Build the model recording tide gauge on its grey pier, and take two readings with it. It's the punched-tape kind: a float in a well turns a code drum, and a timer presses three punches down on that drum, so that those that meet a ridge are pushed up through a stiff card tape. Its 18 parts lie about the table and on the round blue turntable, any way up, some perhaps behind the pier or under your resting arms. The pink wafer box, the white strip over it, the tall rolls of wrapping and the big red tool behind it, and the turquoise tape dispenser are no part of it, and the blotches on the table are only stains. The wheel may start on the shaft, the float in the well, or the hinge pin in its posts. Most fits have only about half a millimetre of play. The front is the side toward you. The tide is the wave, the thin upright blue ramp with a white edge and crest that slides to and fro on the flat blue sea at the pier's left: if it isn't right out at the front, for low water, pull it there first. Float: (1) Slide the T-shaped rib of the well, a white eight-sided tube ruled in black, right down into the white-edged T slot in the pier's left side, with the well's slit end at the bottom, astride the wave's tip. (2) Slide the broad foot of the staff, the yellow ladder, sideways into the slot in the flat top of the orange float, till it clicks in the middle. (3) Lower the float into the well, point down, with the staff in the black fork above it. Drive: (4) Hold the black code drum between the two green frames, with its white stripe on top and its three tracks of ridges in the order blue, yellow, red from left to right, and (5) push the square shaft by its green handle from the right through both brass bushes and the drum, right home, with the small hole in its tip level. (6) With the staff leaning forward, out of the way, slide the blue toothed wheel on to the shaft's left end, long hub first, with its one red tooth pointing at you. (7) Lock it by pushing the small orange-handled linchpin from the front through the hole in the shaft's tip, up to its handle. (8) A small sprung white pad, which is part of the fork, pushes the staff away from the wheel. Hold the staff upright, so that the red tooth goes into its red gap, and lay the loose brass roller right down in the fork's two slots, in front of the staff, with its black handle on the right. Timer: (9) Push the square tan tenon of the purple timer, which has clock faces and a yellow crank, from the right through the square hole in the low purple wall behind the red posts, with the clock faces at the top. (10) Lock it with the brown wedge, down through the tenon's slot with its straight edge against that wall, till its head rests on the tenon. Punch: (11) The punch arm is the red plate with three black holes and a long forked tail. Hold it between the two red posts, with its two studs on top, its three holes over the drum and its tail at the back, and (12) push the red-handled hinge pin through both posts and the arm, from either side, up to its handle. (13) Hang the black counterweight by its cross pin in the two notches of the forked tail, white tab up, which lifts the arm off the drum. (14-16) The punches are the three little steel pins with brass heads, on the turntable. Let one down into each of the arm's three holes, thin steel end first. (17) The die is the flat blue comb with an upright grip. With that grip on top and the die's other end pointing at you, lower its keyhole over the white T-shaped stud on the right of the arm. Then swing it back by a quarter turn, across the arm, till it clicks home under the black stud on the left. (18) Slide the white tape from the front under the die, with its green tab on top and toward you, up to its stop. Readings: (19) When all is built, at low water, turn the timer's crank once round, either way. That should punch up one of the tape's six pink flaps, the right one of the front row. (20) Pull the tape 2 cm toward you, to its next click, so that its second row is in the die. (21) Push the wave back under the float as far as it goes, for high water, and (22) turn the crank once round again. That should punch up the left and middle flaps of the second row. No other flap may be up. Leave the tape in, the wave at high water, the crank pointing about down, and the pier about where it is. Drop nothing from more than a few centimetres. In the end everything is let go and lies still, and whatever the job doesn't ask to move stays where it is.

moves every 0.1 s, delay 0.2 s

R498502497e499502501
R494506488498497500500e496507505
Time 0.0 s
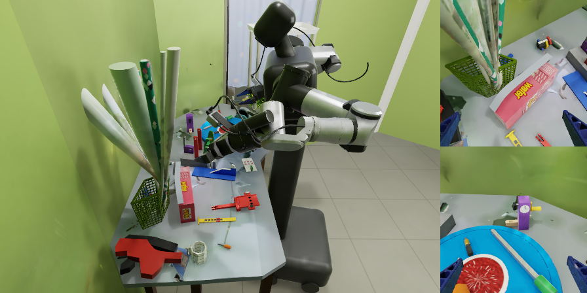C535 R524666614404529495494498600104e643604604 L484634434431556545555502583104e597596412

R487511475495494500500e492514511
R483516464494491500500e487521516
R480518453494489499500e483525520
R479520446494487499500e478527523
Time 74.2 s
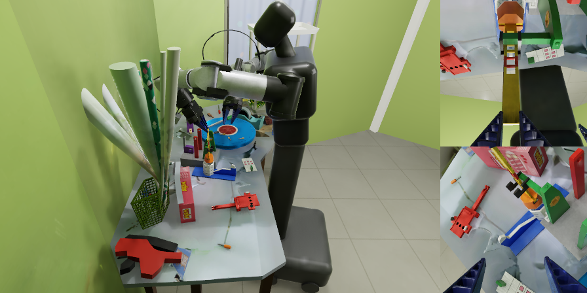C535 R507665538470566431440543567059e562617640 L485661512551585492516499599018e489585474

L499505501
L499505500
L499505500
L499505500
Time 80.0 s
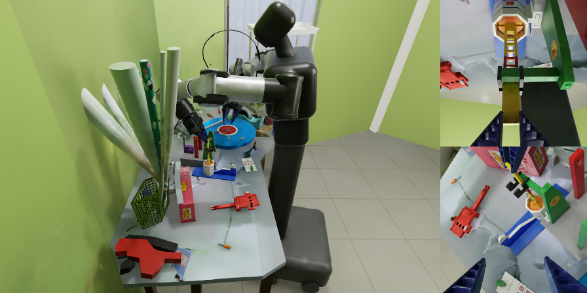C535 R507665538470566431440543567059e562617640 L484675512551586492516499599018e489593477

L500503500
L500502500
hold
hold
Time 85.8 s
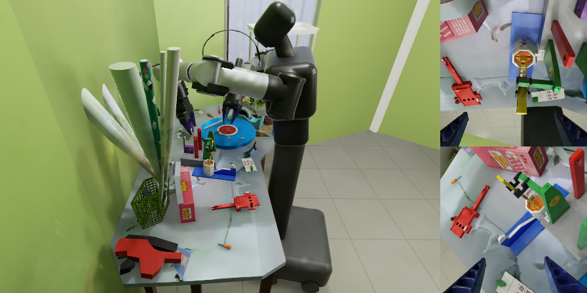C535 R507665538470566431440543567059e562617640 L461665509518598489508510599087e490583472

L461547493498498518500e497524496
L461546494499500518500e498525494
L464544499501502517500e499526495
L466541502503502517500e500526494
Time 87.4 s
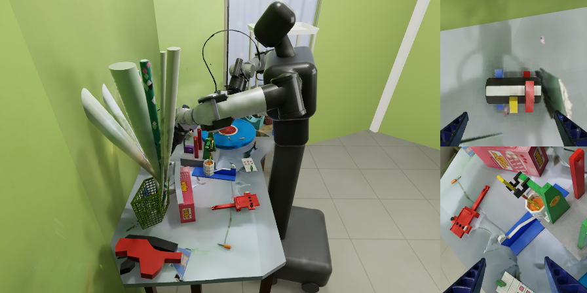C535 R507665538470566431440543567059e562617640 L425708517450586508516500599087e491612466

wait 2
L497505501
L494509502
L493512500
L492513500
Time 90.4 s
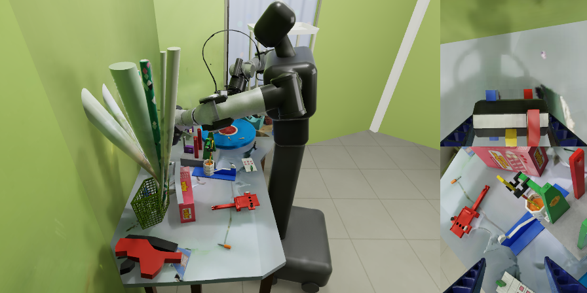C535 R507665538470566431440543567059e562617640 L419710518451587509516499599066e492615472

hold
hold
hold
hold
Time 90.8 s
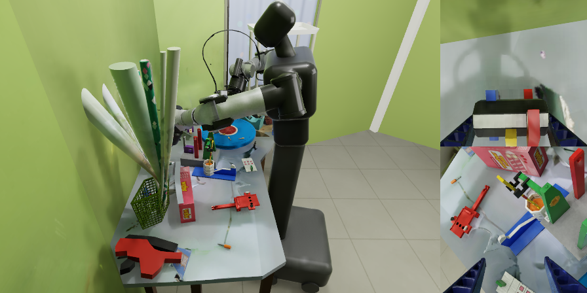C535 R507665538470566431440543567059e562617640 L419710518451587509516499599066e492614471

L508492498500498498490
L517486495499496496490
L524476491499494495490
L530471489499492495490
L532466486498491495490
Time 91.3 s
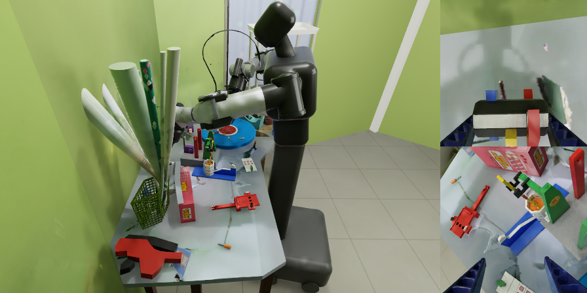C535 R507665538470566431440543567059e562617640 L425704515455589505509500600066e491610467

L536464485498491495490
L536464483498490496490
L537467482497489497490
L527478487498493498490
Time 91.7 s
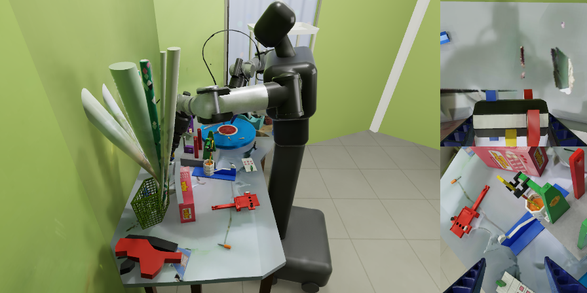C535 R507665538470566431440543567059e562617640 L439690508461592495493503600066e490600458

L516489493499497499490
L512494492499496499490
L511494493499496500490
L510494493499496500490
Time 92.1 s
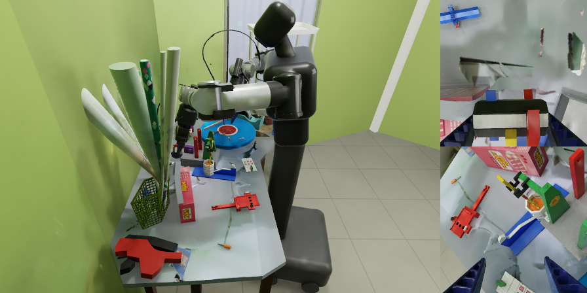C535 R507665538470566431440543567059e562617640 L447684503464593489484505599066e490594453

L511494493499497500490
L511493493499497499490
L509495495499498499490
L508497494500497500490
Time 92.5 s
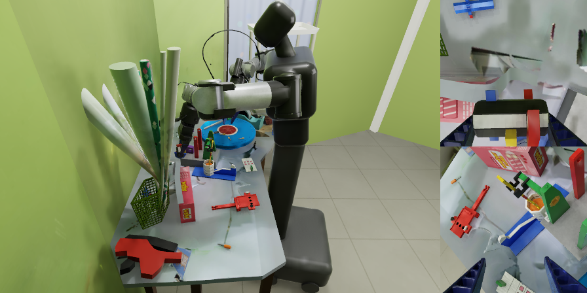C535 R507665538470566431440543567059e562617640 L452681500465593486478507597066e491593452

L511499492499496501490
L512500491499495501490
L513501491499496500490
L512501490499496500490
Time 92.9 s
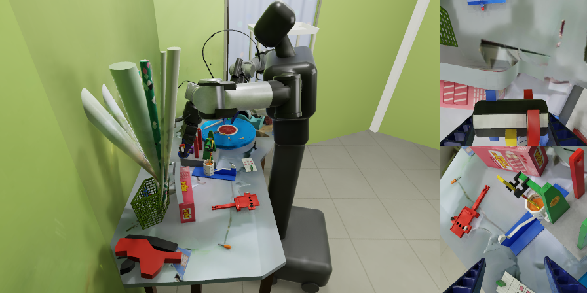C535 R507665538470566431440543567059e562617640 L456680498465592483472507596066e491592450

L513502490499496500490
L513502490498496500490
L510501492498497500490
L509504493499497501490
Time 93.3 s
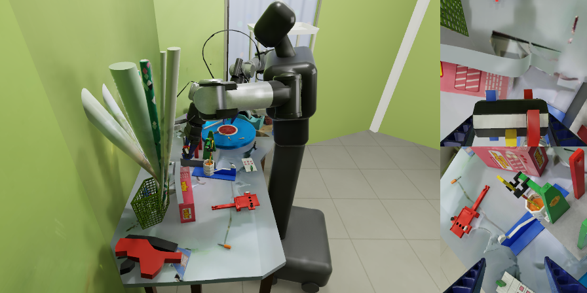C535 R507665538470566431440543567059e562617640 L461680494466592480466508594066e492591448

L509507491499496501490
L512509490499496500490
L511508491499496501490
L511508491499496501490
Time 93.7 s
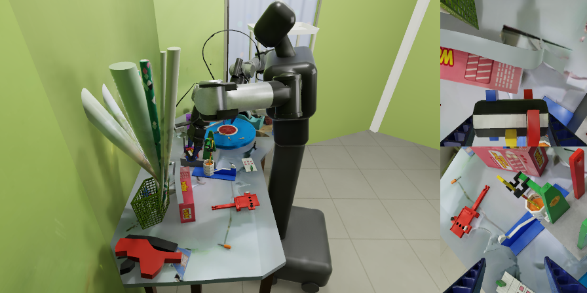C535 R507665538470566431440543567059e562617640 L465682492466591477461509592066e492592448

L512508491499496501490
L512509491499496500490
L509507492
L507508493500498501490
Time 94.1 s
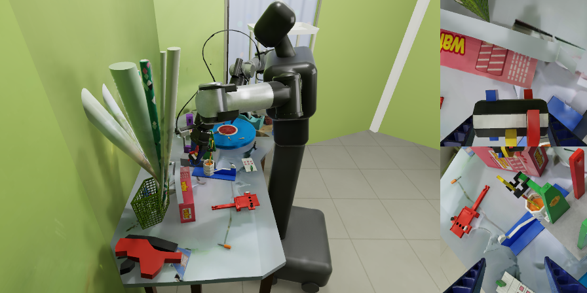C535 R507665538470566431440543567059e562617640 L469685489467591474455509589066e492594447

L508510493500497502490
L511512492499496501490
L510512493499497501490
L510512493499497501490
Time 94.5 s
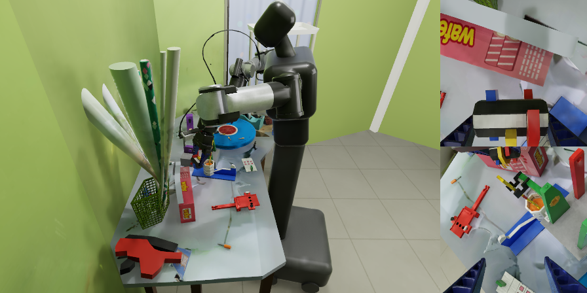C535 R507665538470566431440543567059e562617640 L472688486466590473450508587066e493596446

L510512493500497500490
L510512493500497500490
L508509494
L508510495499498501490
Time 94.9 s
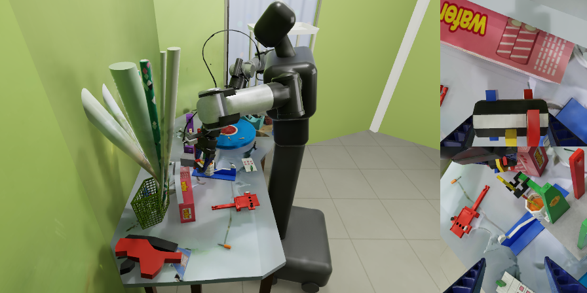C535 R507665538470566431440543567059e562617640 L475693484466589471446507584066e493599446

L508512495500497502490
L510514494500497501490
L509513494500497501490
L509513494500497501490
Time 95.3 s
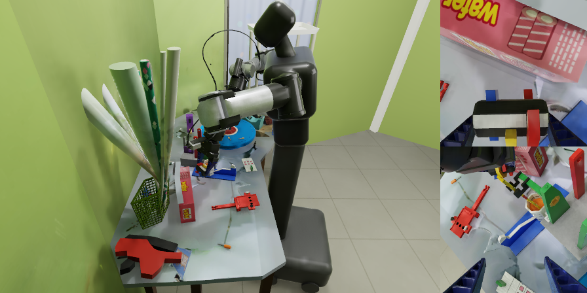C535 R507665538470566431440543567059e562617640 L478697482465589469442505581066e493602446

L509513494500497501490
L509513494500498501490
L507510495499498500490
L507510495500498500490
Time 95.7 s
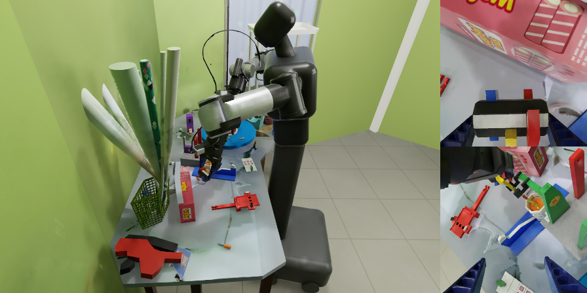C535 R507665538470566431440543567059e562617640 L481702480464588468438503579066e494607445

L506511495500497502490
L508512495500497501490
L507511496500498501490
L504510496500498501490
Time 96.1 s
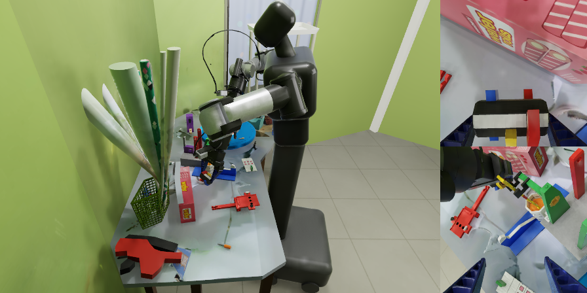C535 R507665538470566431440543567059e562617640 L483706479464587467436502576066e495609446

L505509496500498500490
L504508497500498501490
L504508497500498501490
L504507497
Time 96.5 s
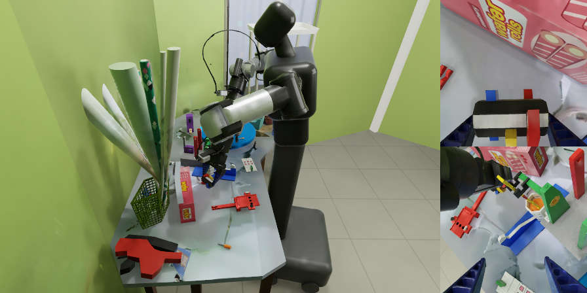C535 R507665538470566431440543567059e562617640 L484709478463587467433500574066e495612446

L503506497500499501490
L502504498
L503504498
L502505498
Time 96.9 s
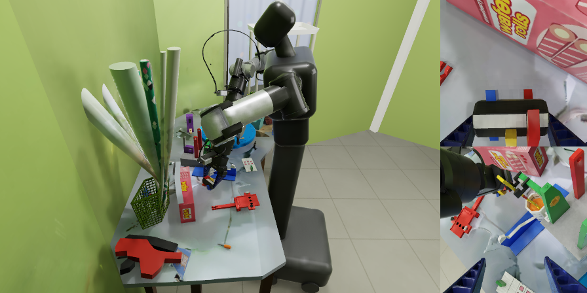C535 R507665538470566431440543567059e562617640 L485711477463587466432499573066e496614446

L502505498
L502505499
L501505499
L501505499
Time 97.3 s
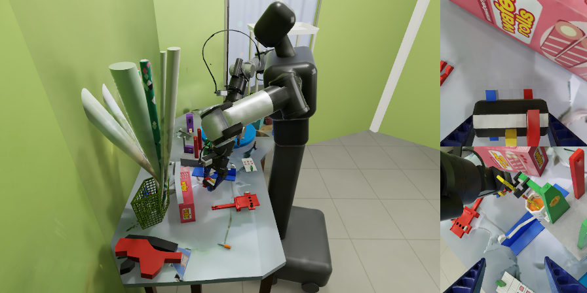C535 R507665538470566431440543567059e562617640 L485712477463586466432499573066e496615446

L502505499
L502505499
L502505499
L502504499
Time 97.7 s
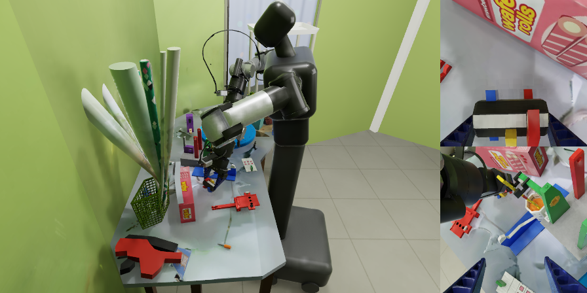C535 R507665538470566431440543567059e562617640 L485714477463586466432500573066e496616446

L502505499e504507496
L501505499e504507496
L501504499
L501503499
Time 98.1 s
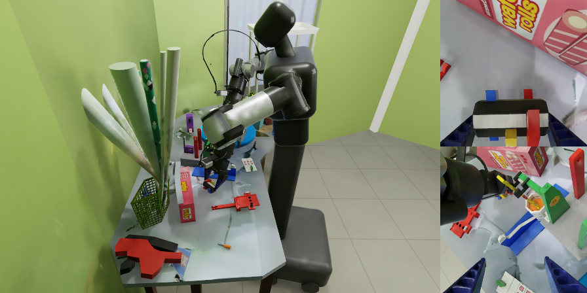C535 R507665538470566431440543567059e562617640 L486715476463586466432500573066e497617446

L501502500
hold
hold
hold
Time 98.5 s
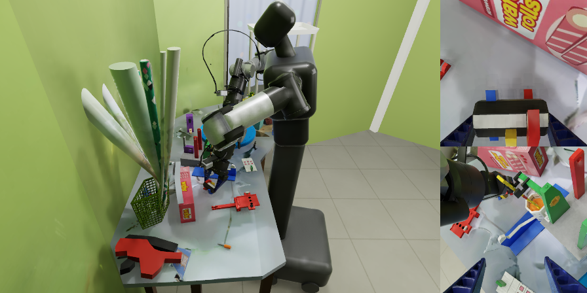C535 R507665538470566431440543567059e562617640 L486716476463586466432500573066e497618445

L501502500
L501504500
L501504499
L500503499
L500503500
L500503500
L501503500
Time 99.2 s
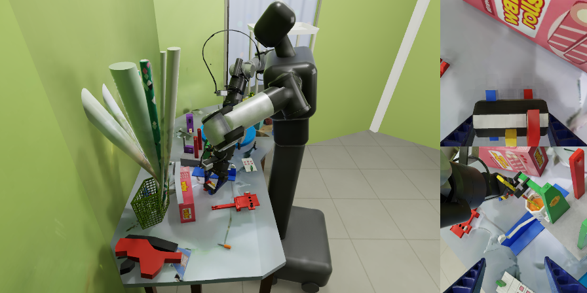C535 R507665538470566431440543567059e562617640 L486717476463586466432500573066e498619446

L500503500
L500503500
L500502499
hold
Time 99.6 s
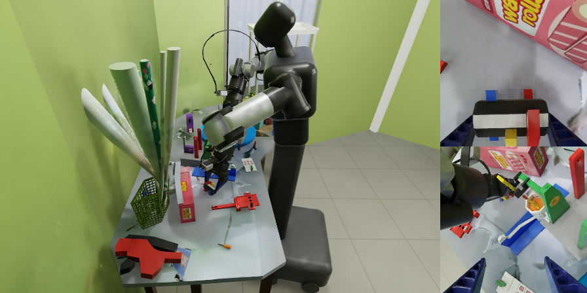C535 R507665538470566431440543567059e562617640 L486718476463586466432500573066e498620446

hold
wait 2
L500500500500500500514
L500500500500500500511
L500500500500500500508
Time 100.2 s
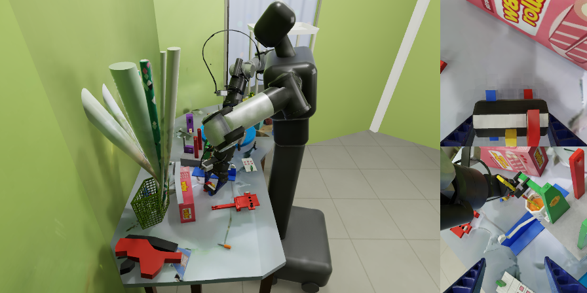C535 R507665538470566431440543567059e562617640 L486718476463586466432500573071e498620446

hold
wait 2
L504491504
L508481508
L508474510500504497500
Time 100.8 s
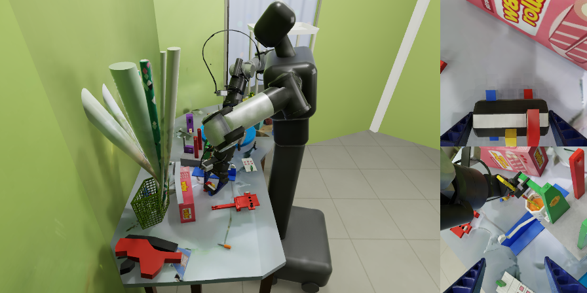C535 R507665538470566431440543567059e562617640 L487717476463586465432500573076e497619446

L506473508499508494500
L500476504499512493500
L498481502499515492500
L498484500499515491488
